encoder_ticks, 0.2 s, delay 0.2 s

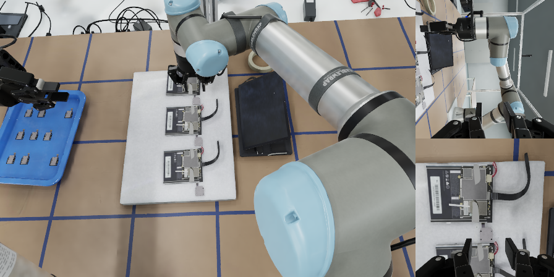R joints 113 -43 58 -106 -90 24, 681 51 88, -1 0 -100, -2 -100 0, 50. L joints -55 -122 -79 -159 41 90, 535 336 299, -10 -100 0, -1 0 100, 34. Camera 188 -11 778, 42 4 -91, -2 -100 -5
3331,1561,2711,837,1021,2323,50,1420,660,1152,239,2511,3068,34

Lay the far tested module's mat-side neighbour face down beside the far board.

3331,1556,2711,839,1021,2323,50,1420,660,1152,239,2511,3068,34
